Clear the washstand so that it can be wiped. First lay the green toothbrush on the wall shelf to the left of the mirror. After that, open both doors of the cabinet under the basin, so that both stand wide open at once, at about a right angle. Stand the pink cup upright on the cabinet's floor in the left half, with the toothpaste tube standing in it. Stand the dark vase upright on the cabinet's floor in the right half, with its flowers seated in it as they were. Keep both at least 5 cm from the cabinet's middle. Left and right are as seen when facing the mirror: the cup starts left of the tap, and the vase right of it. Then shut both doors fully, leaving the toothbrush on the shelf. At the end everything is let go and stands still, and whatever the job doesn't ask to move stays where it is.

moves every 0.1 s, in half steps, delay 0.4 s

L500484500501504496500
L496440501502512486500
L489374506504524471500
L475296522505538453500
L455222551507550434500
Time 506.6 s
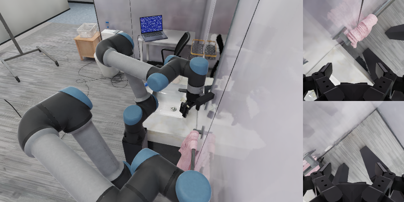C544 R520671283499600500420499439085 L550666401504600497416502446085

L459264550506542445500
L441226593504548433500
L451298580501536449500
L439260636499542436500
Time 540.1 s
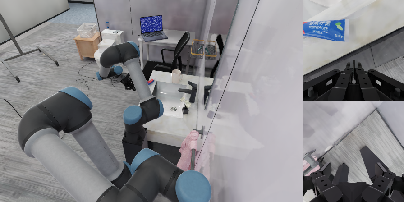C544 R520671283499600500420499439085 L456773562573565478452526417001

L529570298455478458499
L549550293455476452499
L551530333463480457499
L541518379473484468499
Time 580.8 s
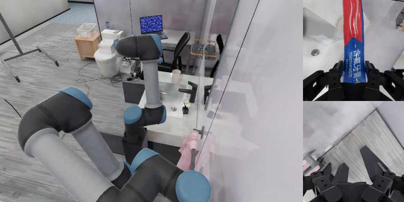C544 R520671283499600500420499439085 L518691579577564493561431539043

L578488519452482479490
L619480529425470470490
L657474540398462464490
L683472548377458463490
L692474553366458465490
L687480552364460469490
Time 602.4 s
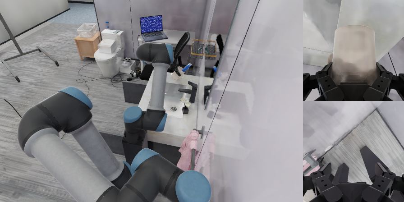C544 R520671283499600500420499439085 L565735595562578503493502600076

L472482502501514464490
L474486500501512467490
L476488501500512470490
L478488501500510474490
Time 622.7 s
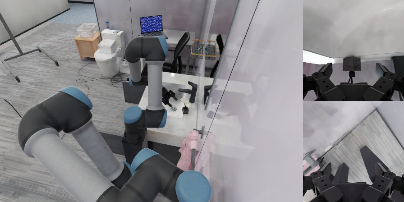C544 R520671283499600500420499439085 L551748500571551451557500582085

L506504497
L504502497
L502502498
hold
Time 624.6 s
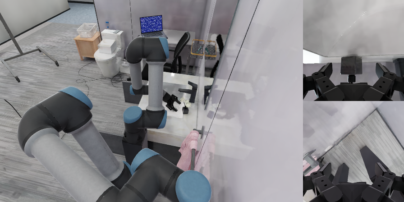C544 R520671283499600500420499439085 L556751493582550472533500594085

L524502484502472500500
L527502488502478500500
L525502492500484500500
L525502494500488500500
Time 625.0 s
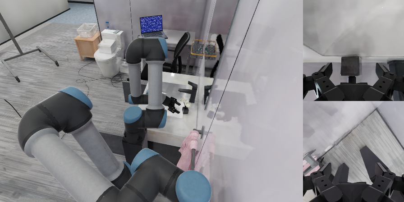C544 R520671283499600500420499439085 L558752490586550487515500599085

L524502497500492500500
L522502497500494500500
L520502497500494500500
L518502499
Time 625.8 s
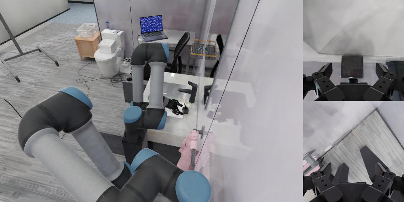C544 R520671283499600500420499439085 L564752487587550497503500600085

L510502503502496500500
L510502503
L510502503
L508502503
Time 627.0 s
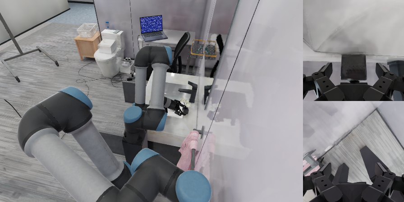C544 R520671283499600500420499439085 L568753487587550500500500600085

L505502503
L503502504
L501502504
L501502504
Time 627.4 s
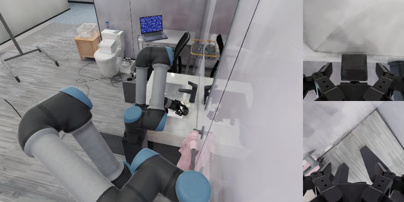C544 R520671283499600500420499439085 L569753487587550501499500600085

L501502504
L501500504
L501500504
L501500504
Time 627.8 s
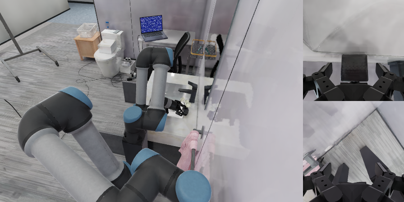C544 R520671283499600500420499439085 L569753487587550501498500600085

L501500504
L501500504
L499500504
L499500504
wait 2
L500500502500500500460
L500500502500500500460
L500498502500500500460
hold
L500498500500500500460
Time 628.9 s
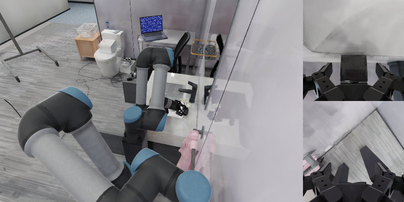C544 R520671283499600500420499439085 L569753487587550501498500600085

L500498500500500500460
L500498500500500500460
L500498500500500500460
L494488501500500500460
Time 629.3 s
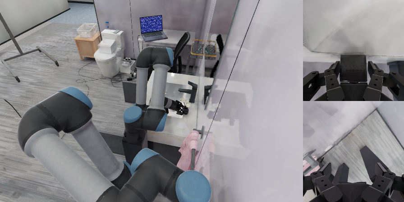C544 R520671283499600500420499439085 L569753487587550501498500600045

L488478500500500500460
L484468500500500500460
L482462499
L480458499
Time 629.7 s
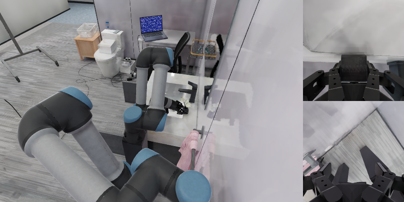C544 R520671283499600500420499439085 L569753487587550502498500600042

L479456497
L483466496
L490476497
L493486497
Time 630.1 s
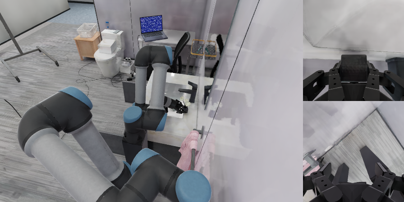C544 R520671283499600500420499439085 L568749488587550502498499600042

L498492498
L498494498
L500496498
hold
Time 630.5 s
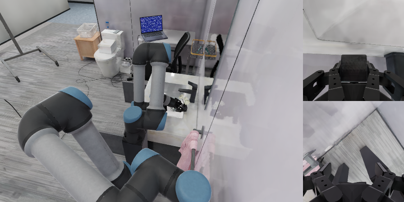C544 R520671283499600500420499439085 L566746487587550502499499600042

hold
hold
hold
L492498511500496500490
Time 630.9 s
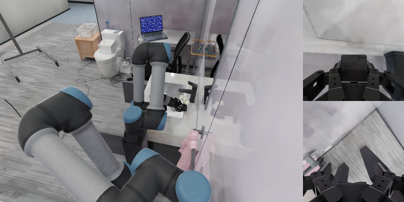C544 R520671283499600500420499439085 L565745488587550502498500600042

L470496545500488500490
L433492595502476500490
L384486650504462501490
L330482696506448501490
L352484665506454501490
L310482681507446503490
L266478686507438503490
L305482648507450503490
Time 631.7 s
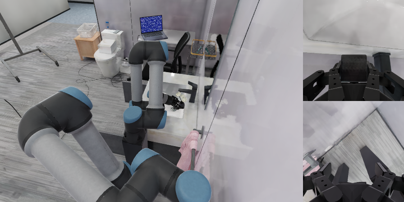C544 R520671283499600500420499439085 L557744500586550512487499599042

L263478650507444503490
L319484603505458503490
L282480602507452503490
L255476594507448505490
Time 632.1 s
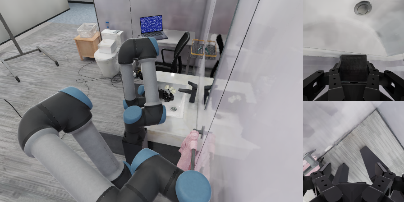C544 R520671283499600500420499439085 L531741524579550535462496593042

L298480572505458503490
L289480561505456505490
L308480544505460503490
L339484531503468504490
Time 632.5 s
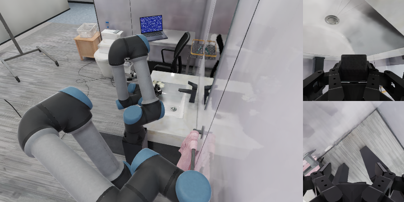C544 R520671283499600500420499439085 L509739535572550548447494585042

L384488521503476504490
L427494513500486502490
L460496506500492502490
L480498503
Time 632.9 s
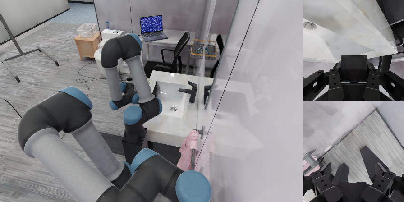C544 R520671283499600500420499439085 L483737542560550562432491573042

L488500504
L492500503
L494502503
L496502503
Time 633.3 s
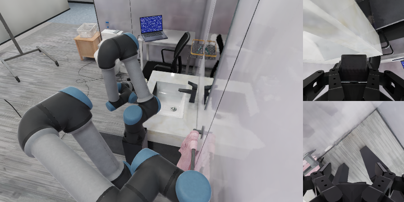C544 R520671283499600500420499439085 L476736543557550565429491569042

L496502503
L496502503
L496502501
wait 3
L495508505
L484528512499504504490
L467562525495510507490
L449602536490516512490
L432648546486524514490
L418692550483534519490
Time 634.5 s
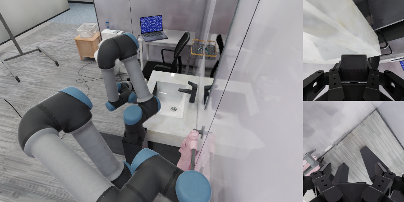C544 R520671283499600500420499439085 L475737544557551565429490570042

L414734549481542519490
L432692536484536514490
L437720527484542514490
L443746514482550513490
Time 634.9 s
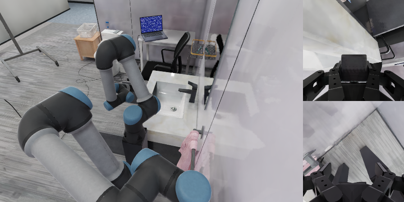C544 R520671283499600500420499439085 L469750548558556559434490575042

L459702508485542508490
L463734493485552506490
L470758476484560502490
L480710475488550502490
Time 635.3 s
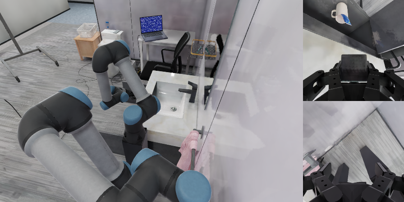C544 R520671283499600500420499439085 L459775553563564544448492585042

L488736457488558498490
L499750437489566492490
L504700445491554493490
L513714425492560487490
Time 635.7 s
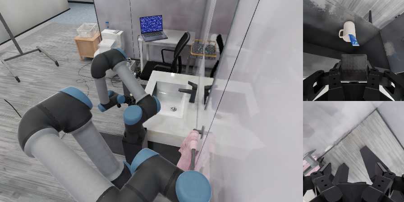C544 R520671283499600500420499439085 L454804552568568526468497595042

L523716408493564483490
L533722390495568477490
L541718377496570470490
L544698374497564468490
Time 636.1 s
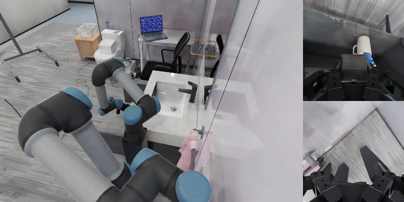C544 R520671283499600500420499439085 L454831546574568506491501600042

L546668382497556468490
L542632397498546472490
L533594422499534480490
L523558448500522486490
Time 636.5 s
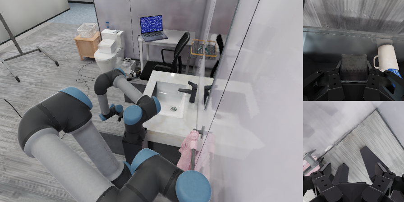C544 R520671283499600500420499439085 L457857533578560483519503598042

L516534469499514492490
L510518482499506496490
L507508491
L505504495
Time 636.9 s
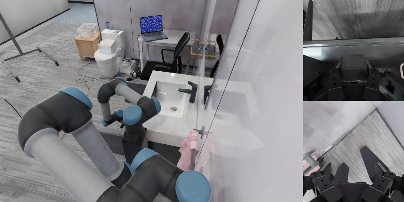C544 R520671283499600500420499439085 L461872522580551468537500593042

L503502495
L504502497
L504502497
L504502497
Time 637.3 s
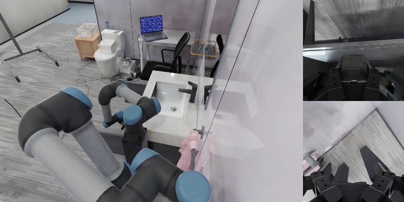C544 R520671283499600500420499439085 L462873520580550466539500592042

L504502497
L504502497
L504502497
hold
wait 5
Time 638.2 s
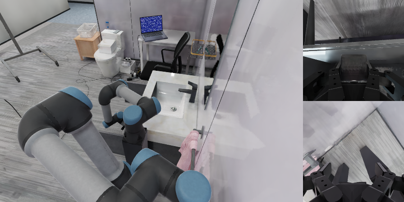C544 R520671283499600500420499439085 L463874520580550466539500592042

L545510491
L644528463
L736538427
L716532430
L707524421
L639512441
L587506461
L549502477
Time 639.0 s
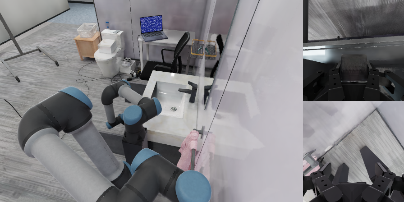C544 R520671283499600500420499439085 L480877516579551466539500592042

L524500486
L513500492
L507500495
L504500497
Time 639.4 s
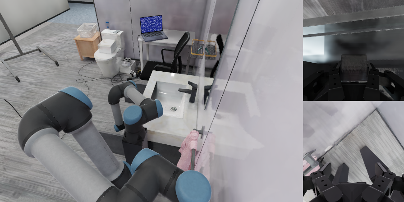C544 R520671283499600500420499439085 L496879509579551466539500592042

hold
hold
L504510497
L506528497
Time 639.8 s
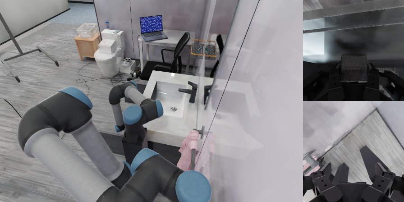C544 R520671283499600500420499439085 L497879509579550466539500592042

L508538497
L506534499
L504524499
L502514502
L500506502
hold
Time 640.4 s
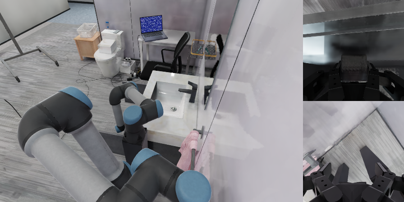C544 R520671283499600500420499439085 L498883508580550466539500592042

hold
L500504502
L499504504
L499504504
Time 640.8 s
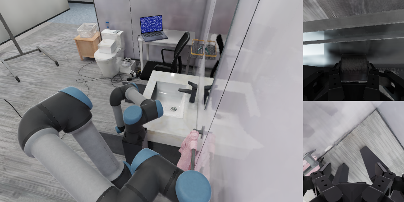C544 R520671283499600500420499439085 L498884508580550466539500592042

L499504504
L499502504
L499502504
L499502504
L499502504
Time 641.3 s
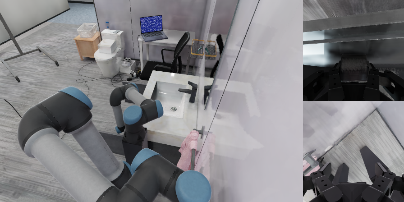C544 R520671283499600500420499439085 L498884508580550466539501592042

L499502504502500500521
L499502504502500500521
L499502504502500500521
L499502504502500500521
L489500508500500500515
L477498511
